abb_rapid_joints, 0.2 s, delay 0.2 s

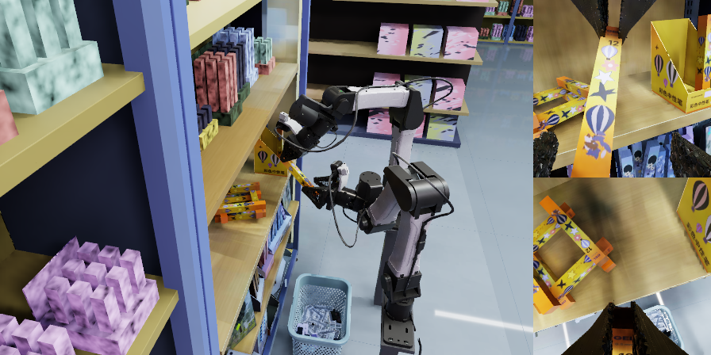R joints 33 93 98 -62 23 48, 368 -65 142, 62 -5 -78, -31 -93 -19, 14. L joints -61 88 23 70 -43 11, 278 -33 77, 95 -31 5, -30 -95 -12, 78. Camera 147 1055 783, 21 -82 -53, -97 -24 0
T_ROB_R: MoveAbsJ [33.1,93.1,97.6,-61.6,22.9,48.3], vmax, fine, tool0;
T_ROB_R: g_MoveTo 13.7;
T_ROB_L: MoveAbsJ [-61.0,87.6,22.9,69.6,-43.5,10.9], vmax, fine, tool0;
T_ROB_L: g_MoveTo 77.6;

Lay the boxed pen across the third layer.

T_ROB_R: MoveAbsJ [33.2,94.8,97.3,-65.3,22.0,48.2], vmax, fine, tool0;
T_ROB_R: g_MoveTo 0.0;
T_ROB_L: MoveAbsJ [-57.3,90.1,27.5,70.5,-36.6,12.2], vmax, fine, tool0;
T_ROB_L: g_MoveTo 78.4;
